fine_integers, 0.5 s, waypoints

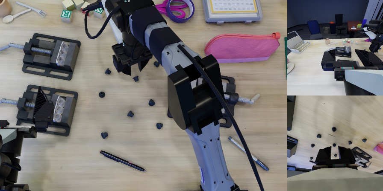R 385 -34 42, -8 -4 -100, 44 -90 0, 33. L 261 244 182, 100 -1 -5, -1 -100 -5, 97. Camera 8 -2 859, 33 -7 -94, -1 -100 7
38509,-3444,4234,30369,7111,-1346,3307,26100,24371,18213,-22475,647,-21487,9660

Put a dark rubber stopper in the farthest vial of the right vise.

37578,-3771,2398,30168,7114,-2199,3182,26100,24372,18221,-22472,647,-21489,9660
